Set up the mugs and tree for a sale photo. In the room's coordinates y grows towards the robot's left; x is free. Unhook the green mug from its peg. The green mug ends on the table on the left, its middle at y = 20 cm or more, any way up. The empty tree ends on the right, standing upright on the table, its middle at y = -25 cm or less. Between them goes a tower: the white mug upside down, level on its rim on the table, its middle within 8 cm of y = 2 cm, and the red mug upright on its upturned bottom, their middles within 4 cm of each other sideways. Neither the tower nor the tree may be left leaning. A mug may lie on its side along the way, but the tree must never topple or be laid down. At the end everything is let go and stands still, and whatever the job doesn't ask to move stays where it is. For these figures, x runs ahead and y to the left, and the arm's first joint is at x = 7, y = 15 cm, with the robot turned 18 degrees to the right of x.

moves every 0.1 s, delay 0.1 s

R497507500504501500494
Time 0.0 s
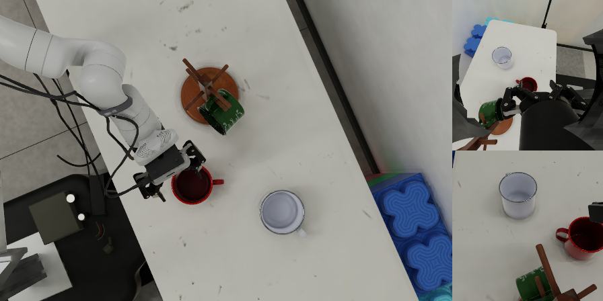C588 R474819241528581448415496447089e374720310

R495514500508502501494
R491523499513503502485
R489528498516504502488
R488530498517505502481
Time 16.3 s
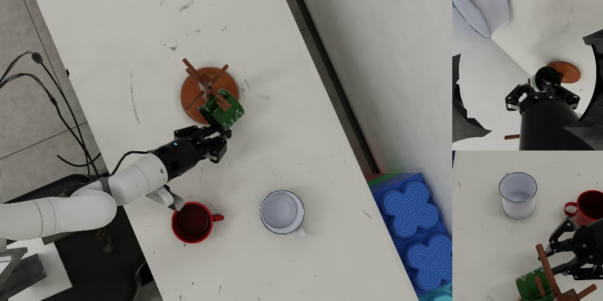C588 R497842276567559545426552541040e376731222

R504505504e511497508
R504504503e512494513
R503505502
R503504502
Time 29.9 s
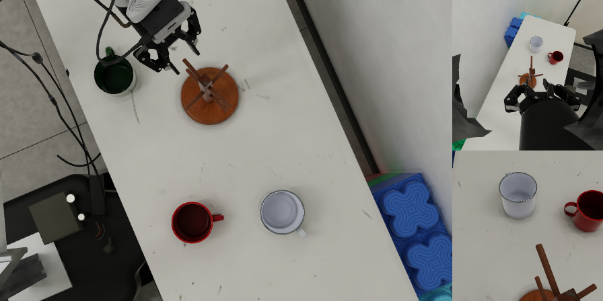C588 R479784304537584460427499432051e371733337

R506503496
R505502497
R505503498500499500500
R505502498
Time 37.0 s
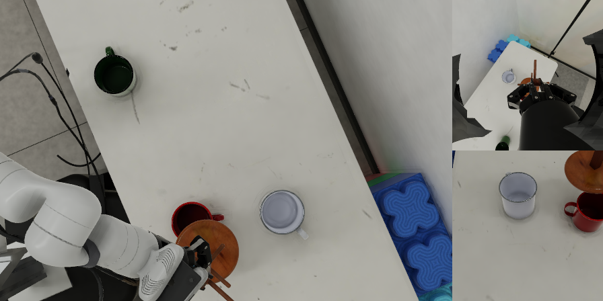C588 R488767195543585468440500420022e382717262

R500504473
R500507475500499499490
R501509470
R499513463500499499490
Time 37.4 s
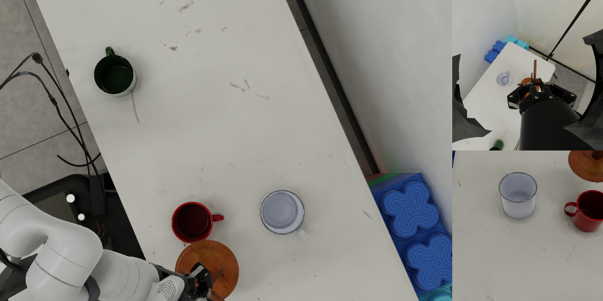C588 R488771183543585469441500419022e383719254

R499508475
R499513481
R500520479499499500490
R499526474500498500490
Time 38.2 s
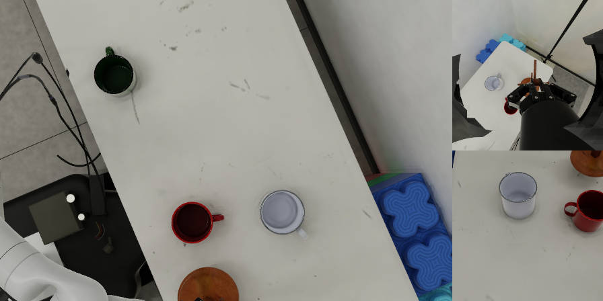C588 R488787169544585470443500418022e381721243

R498517490500499500490
R499509493
R499508495
R500507496e501498505
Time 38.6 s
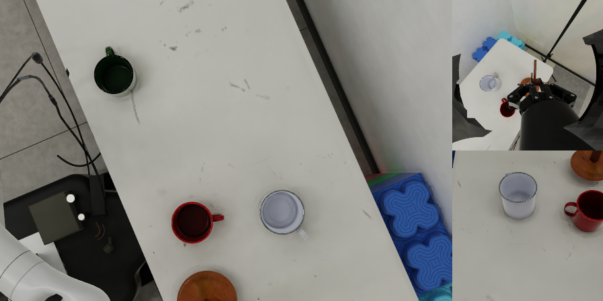C588 R488792167544585470444500417022e380722241

R500507497e502498506
R499505497
R500504498
R500503499
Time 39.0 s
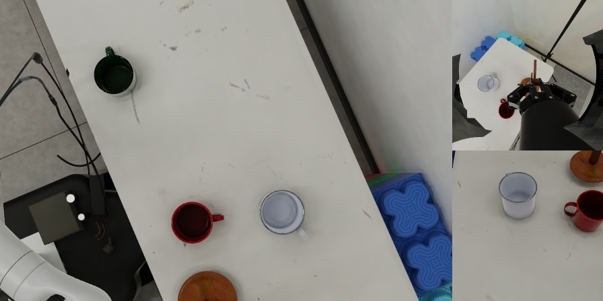C588 R488796166544585471444500417022e381722242

R500502498
R500502498
R500501498
Re502499505
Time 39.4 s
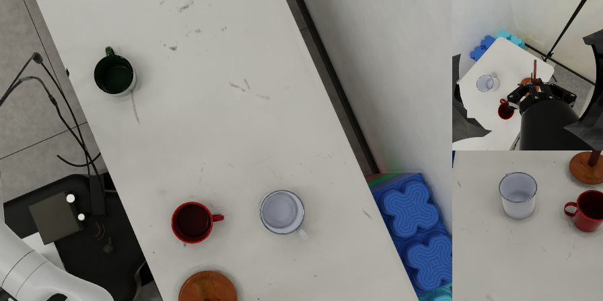C588 R488798167544585471444501417022e381722242

R500498498e502499505
R500497498
R500498498
R500497498
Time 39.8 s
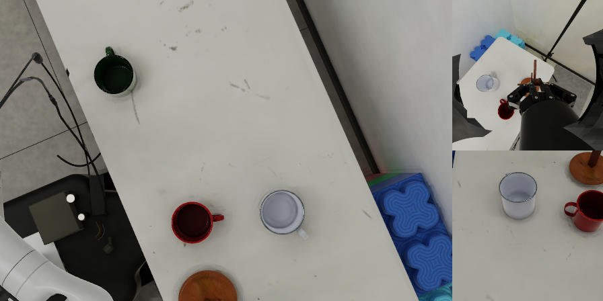C588 R488798166544585470444500417022e381721243

R500498499
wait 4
R500502500
R500504500
R500505500
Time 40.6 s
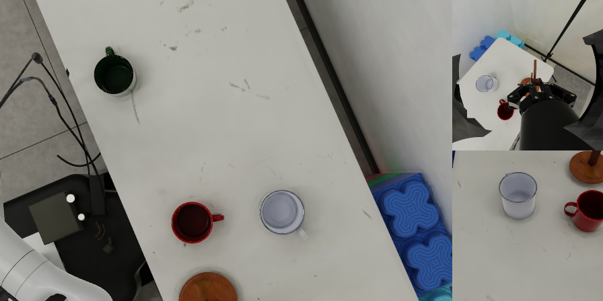C588 R488798166545584470444500417022e381721243

R500504500
R500504500
R500504500
R500504500
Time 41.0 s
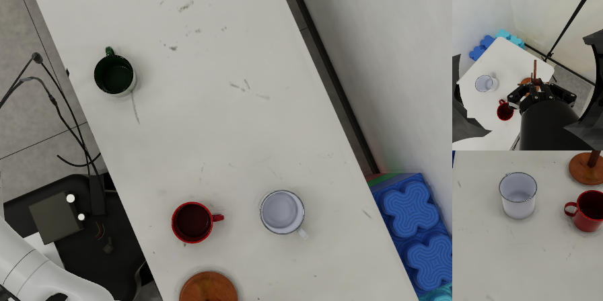C588 R488800166545584470444500417022e381721243

R499504500e503499505
R499504500e504499506
R499504499
R500504500
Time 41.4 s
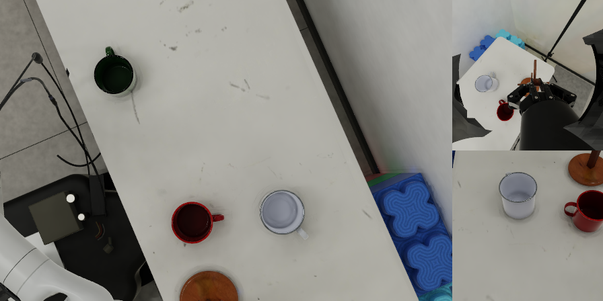C588 R488800166545584470444501417022e382721244

R500504500
R499504500
R499504500
R499504500
R500500500
hold
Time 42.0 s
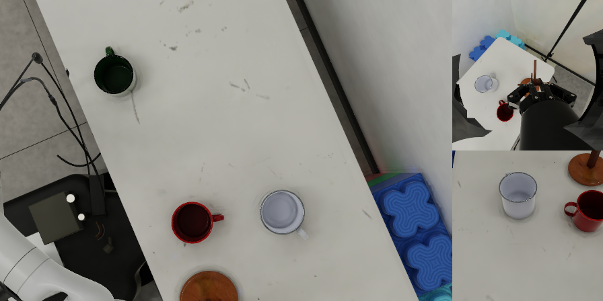C588 R488800166545584470444500417022e382721244

hold
hold
hold
R500501500500500499519
R500501500500500499519
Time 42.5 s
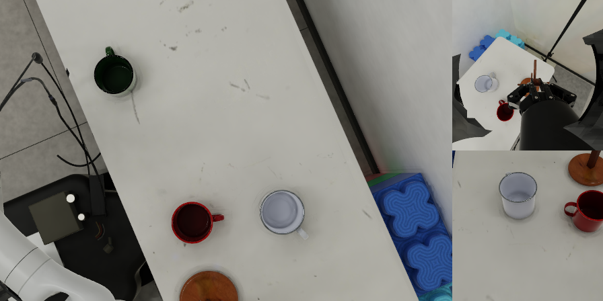C588 R488800166545584470444500417024e382721244

R499500500500500500515
hold
hold
hold
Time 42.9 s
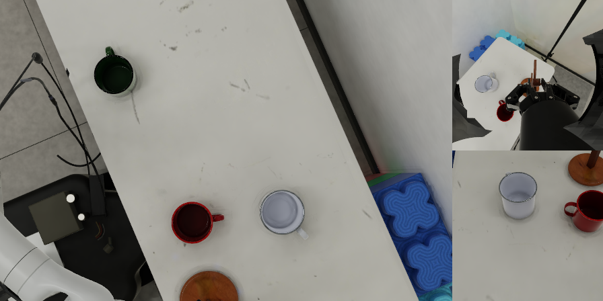C588 R488800166545584470444501417040e381721245

hold
R496493503
R492486505
R489476508500500500510
R486471509500500500510
R488474508499500499509
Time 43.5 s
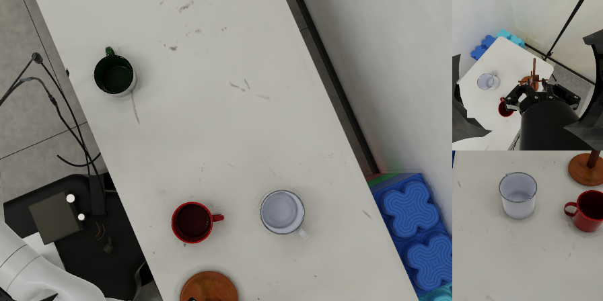C588 R484793169545584471444501417049e378720247

R491480506
R495490504
R498496501
hold
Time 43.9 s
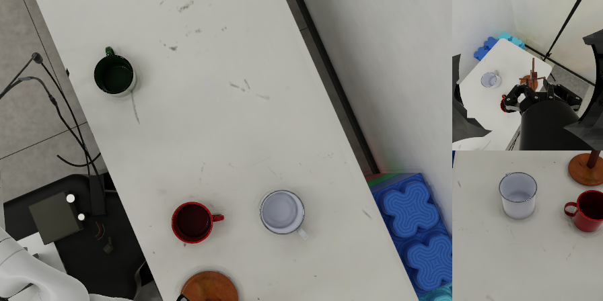C588 R481788170545584470444500417052e376718249

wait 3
R508495510501500501500
R516491519502500501500
R524491526502500501495
R524495527503500502495
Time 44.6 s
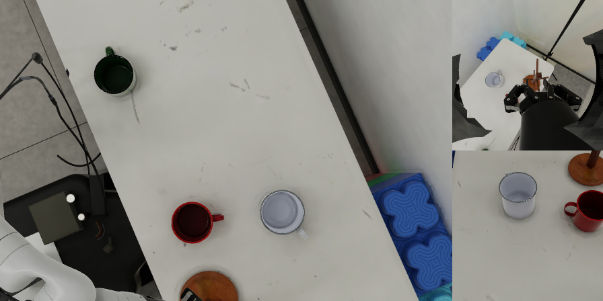C588 R486785177545585472443502418051e380719251

R525497528503499502500
R515499515
R515504516501500501500
R519509522503501501500
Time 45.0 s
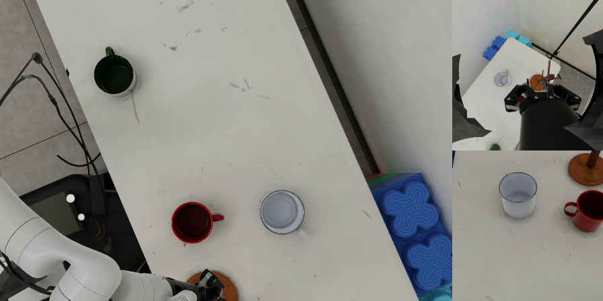C588 R495784187543587475443505418048e389720254

R524512528503500502500
R515508516
R513513515501499501495
R515520518503500501495
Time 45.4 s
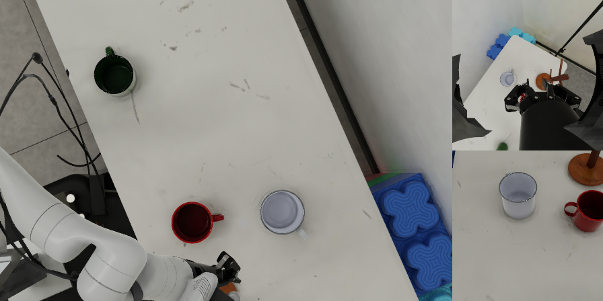C588 R500788193542588477443506418046e394722256

R519526523504500502500
R512517513
R510519511501500501500
R512526513502500501500
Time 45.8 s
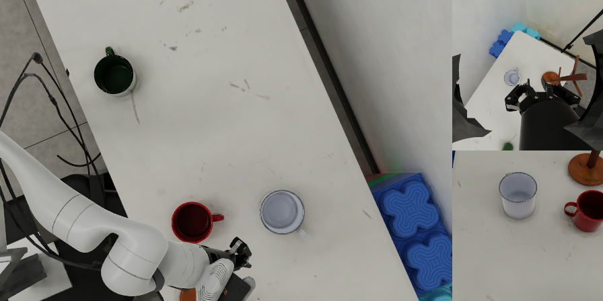C588 R506795199541589480443508418043e399723258

R513533518503499502500
R508522510
R507522509502500501500
R509528511
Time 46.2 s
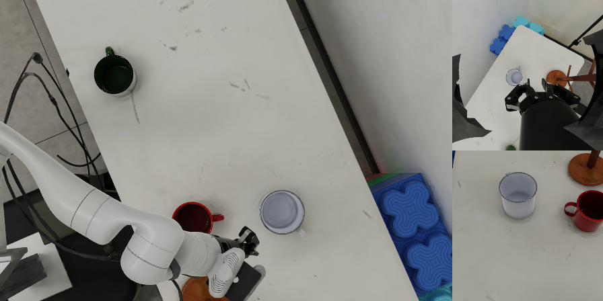C588 R511807205540590484443510419043e403724259

R509536513502500502500
R506523509e508505497
R507523508502500501500
R509529510503500501500
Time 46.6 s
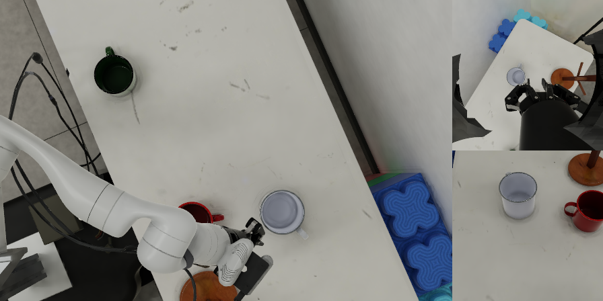C588 R514817209539591486443512419043e406726259

R508537512503500502500
R505525507
R505523507502500501500
R508524508
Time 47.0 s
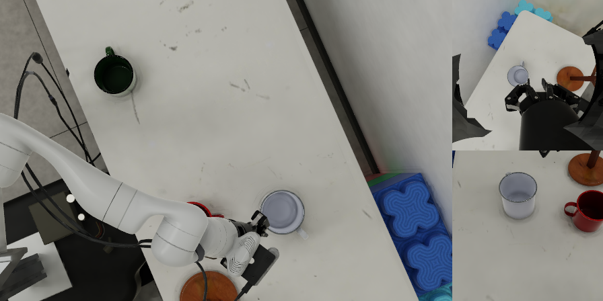C588 R517827213538592488443513419043e410728259

R506527509502500501500
R505523507502500502500
R504516505
R503514504
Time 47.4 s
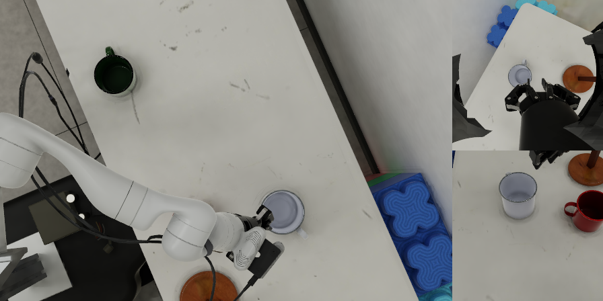C588 R519834215536593490442514419043e413730258

R503511504501500500500
R502511504
R502509503
R501508502
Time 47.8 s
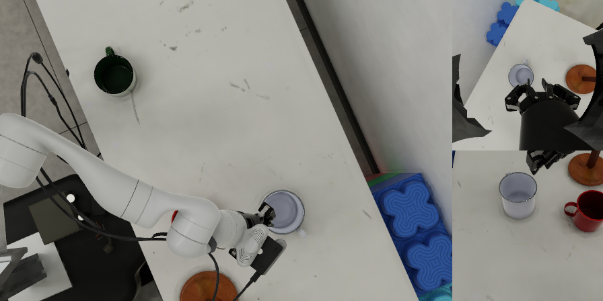C588 R520838216536593490442514419043e414731258

R502507502
R502506502501500501500
R501507502
R501506501
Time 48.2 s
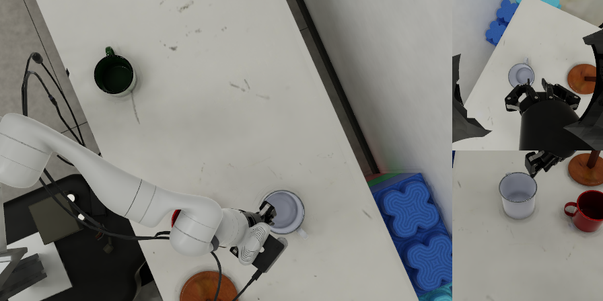C588 R520839217536593491442514420043e415732258

R501504501
R501503501
R500502501
hold
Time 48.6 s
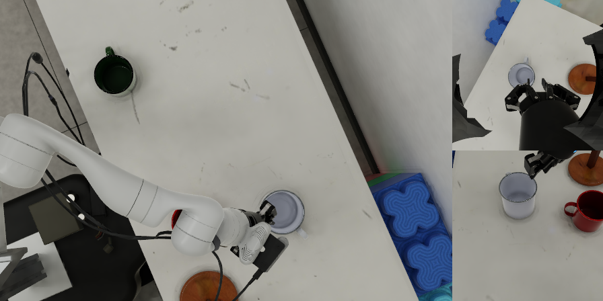C588 R521841217536593491442514420043e417733258

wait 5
R503509499
R506517498
R506521498
R505517498
R505514498
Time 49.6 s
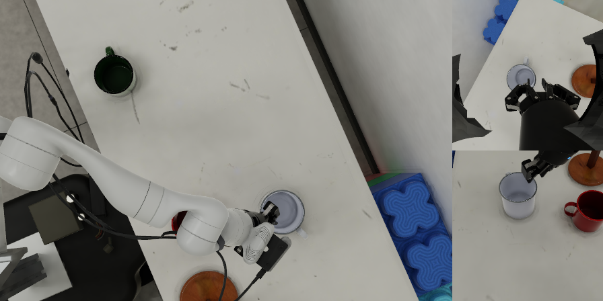C588 R523847216536593491442514420043e419735257

R504510499
R502509499
R502506499
R502506499
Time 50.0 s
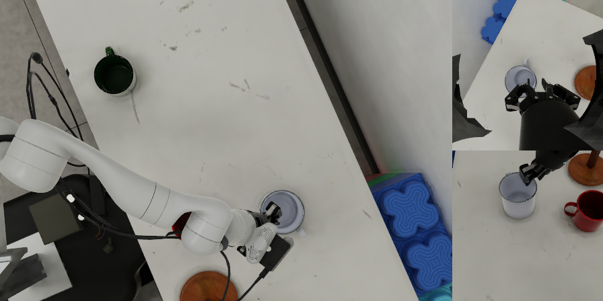C588 R524851216536593491442514420043e421736256

R502505500
R502505500
R502505499
R502505499
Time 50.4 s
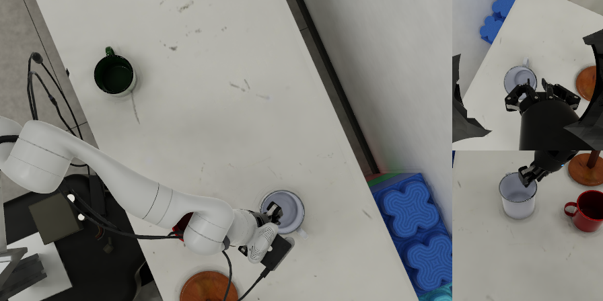C588 R525853216535593491442514420043e422737256

R501503500501499500460
R500501500500499500460
R500500499500500500472
R500499500500500500492
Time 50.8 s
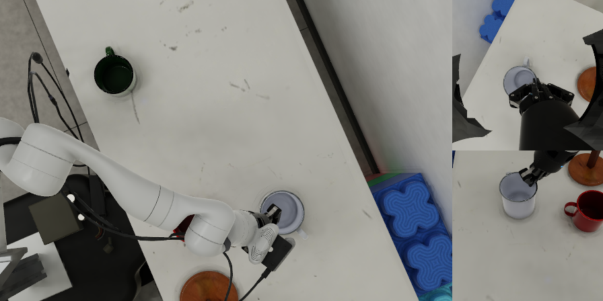C588 R526854216536593492443515419008e423738255

R500499500500500500493
R500499500500500500493
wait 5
R499487501
R497474503
R491473513499503498493
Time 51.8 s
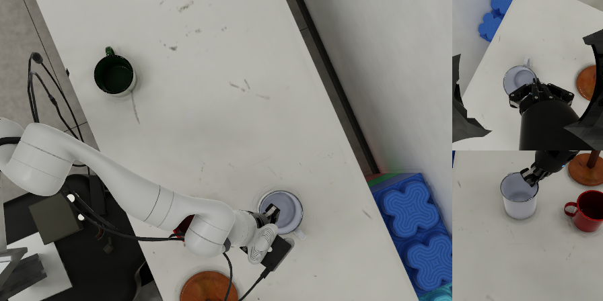C588 R524850216534594492442514420008e421736257

R485479523499505498493
R480486527500505500493
R480490526500505499493
R479493526499505499493
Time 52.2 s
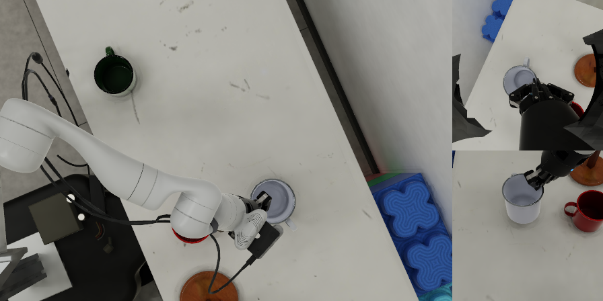C588 R515845227534593489435515425008e414729269

R477496528499505500493
R487496518499503499493
R486496517500503499493
R481497522500505499493
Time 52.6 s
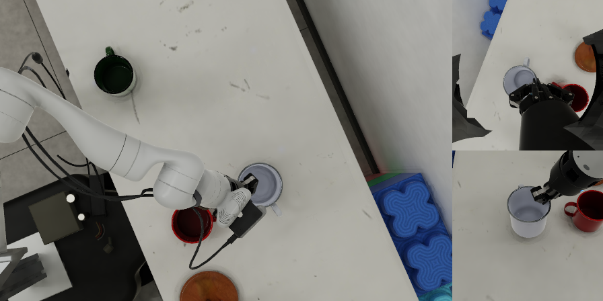C588 R509845235534593487431515429008e408726279

R478496528499505500493
R487496518499503499493
R487497518500503499493
R481497522500505499493
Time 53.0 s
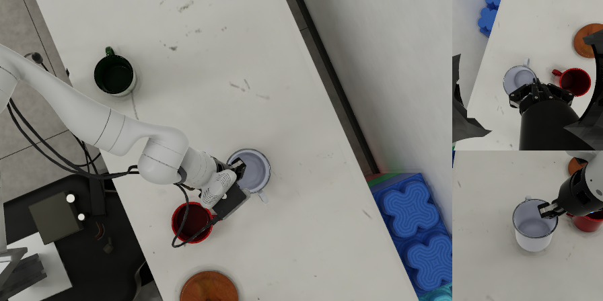C588 R500845245532593485426515435008e402724291

R478497528499505500493
R487497517499503500493
R487497517499503499493e485498517
R481498522500505499493e480498524
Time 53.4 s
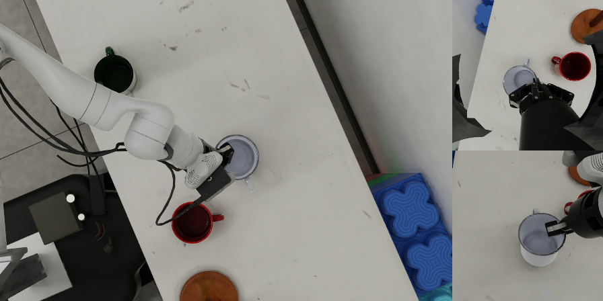C588 R494845252532593482422515439008e397723300

R477497529500505500493
R486497517499503500493
R488499515499502499493
R486501517500504499493
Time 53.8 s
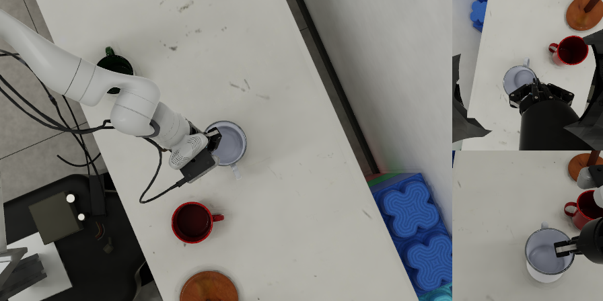C588 R486845261530593481418515444008e390723310

R485501519499503500493
R489500514499502499493
R492500510500502499493
R496503505
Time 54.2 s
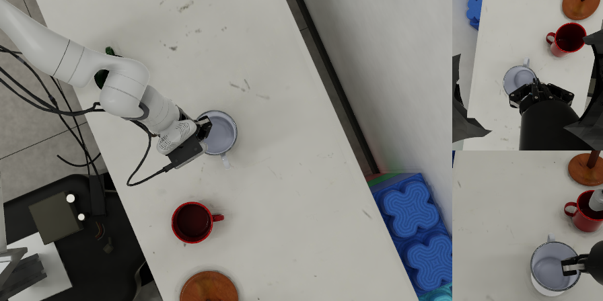C588 R481846267529593479416515448008e386725316

R499506502
R500507501
R500506501
R500505501
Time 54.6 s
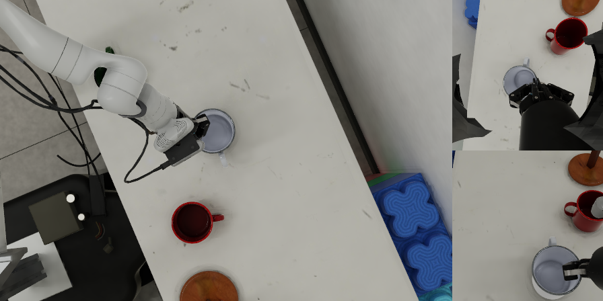C588 R480848268530593479416515448008e386725317

R500505501
R500505501
R500505501
R501504500
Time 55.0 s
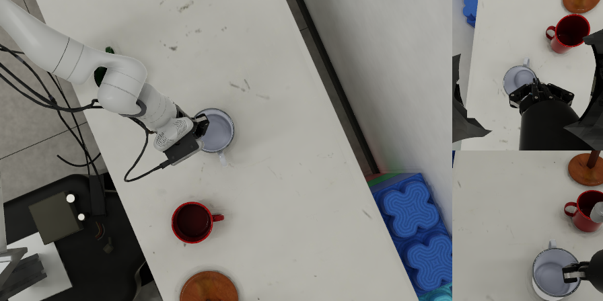C588 R480850268530593479416515448008e387725318

hold
hold
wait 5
R500501500
R500504500
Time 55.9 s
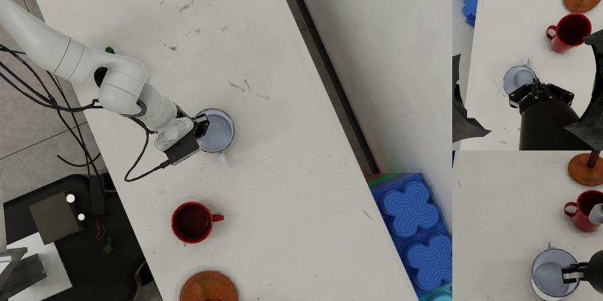C588 R480851268530593479416515448008e387726318

R500505500
R499505500
R500504500
R500504500
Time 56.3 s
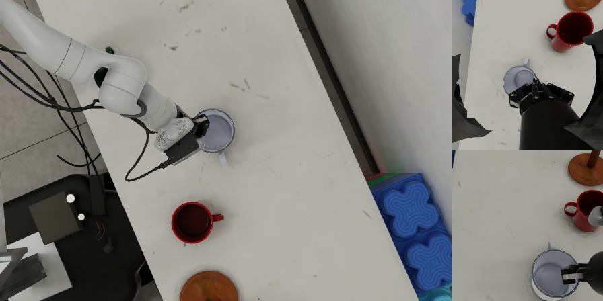C588 R480853268530593479416515448008e388726318

R500504500
R499504500
R500503500
R499504500
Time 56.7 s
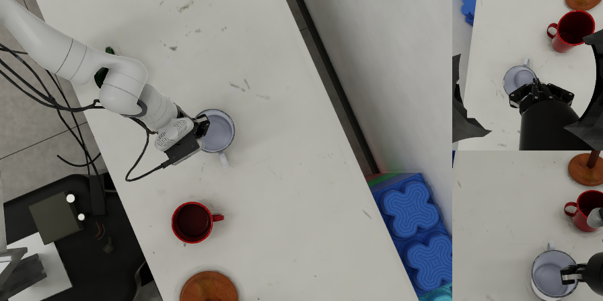C588 R481854268530593479416516448008e388726318

R499504500
R500500500
hold
hold
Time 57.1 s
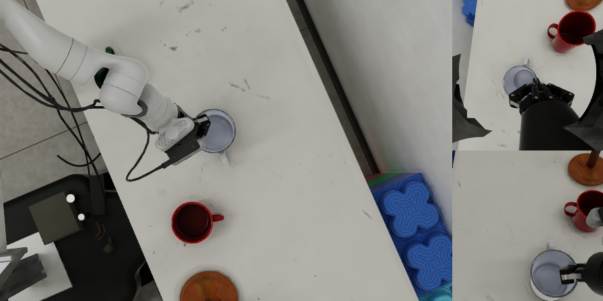C588 R481854268530593479416515448008e388726318

hold
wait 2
R500501500500500499521
R500501500500500499521
R499501500500500500515
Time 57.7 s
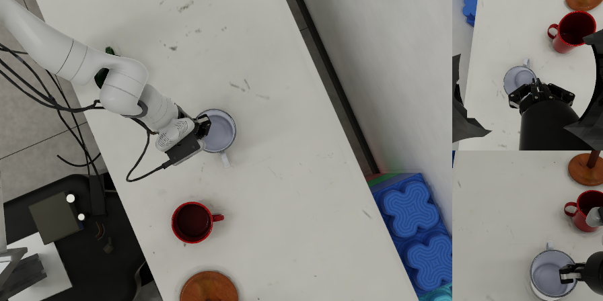C588 R481854268531593479416516448027e388726318

hold
hold
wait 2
R497492502
R494484504
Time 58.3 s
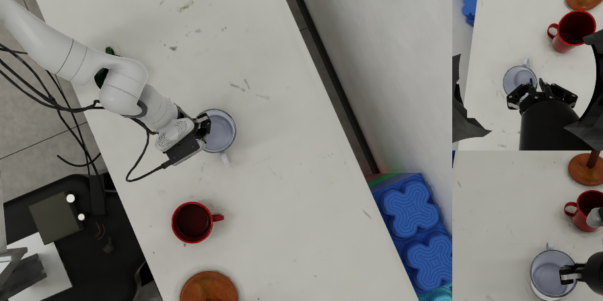C588 R480853269530593479416516448027e387726318

R493474505499500500510
R492469506499500500510
R494472506500500499509
R495478504
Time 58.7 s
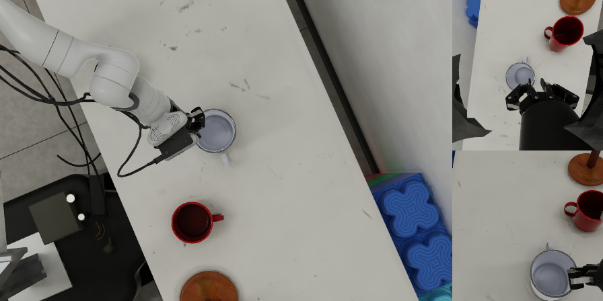C588 R477843271530593479416516448038e381725320

R497488502
R500496500
hold
hold
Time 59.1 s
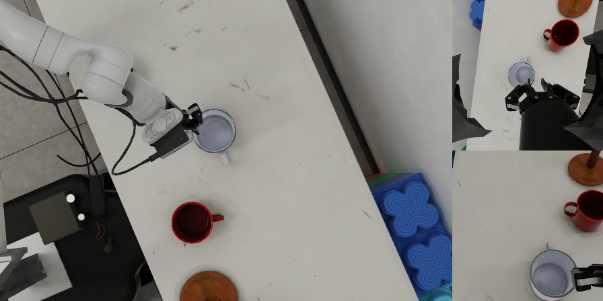C588 R476840272531593479416516448040e380724318

R506501495503501503500
R512502491506502506500
R521506486510503509500
R525508484512504512500
R528509481514505513500
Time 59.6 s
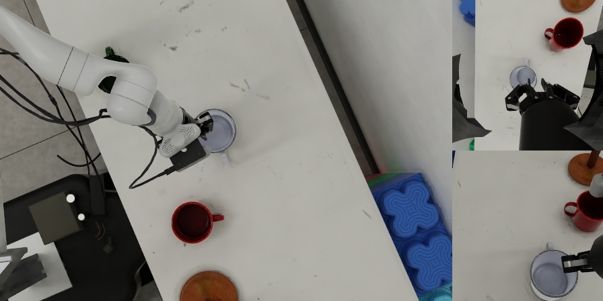C588 R483841267518598490412512453040e394724305

R526509482513504512500
R517507487508503507500
R514505490506502506500
R513503492506502507500
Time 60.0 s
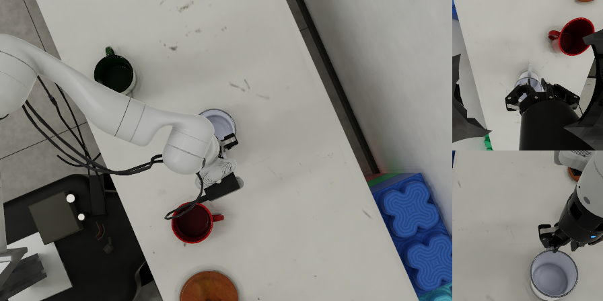C588 R491843261504600505409506459040e415730285

R514505490506502506500
R511505492505501505500
R508504494504501503500
R506504496503501503500
